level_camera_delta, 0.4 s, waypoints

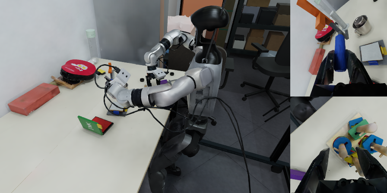R 55 548 877, 15 97 -21, -82 1 -57, 51. L -160 430 718, -32 36 88, 70 71 -4, 20. Camera 627, 0 57 82, 100 0 0

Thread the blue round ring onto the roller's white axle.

R498514499500499500499 L500500500500500500488
